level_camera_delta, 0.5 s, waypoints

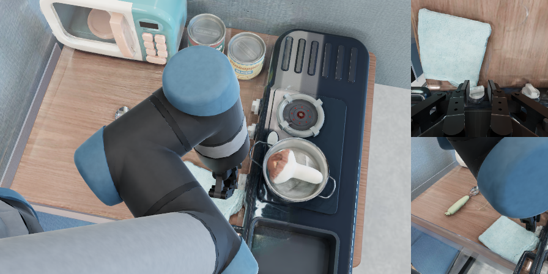R 42 709 226, 17 98 -4, 20 1 98, 28. Camera 758, 0 93 37, 100 0 0

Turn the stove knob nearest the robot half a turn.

R501515503500500500501
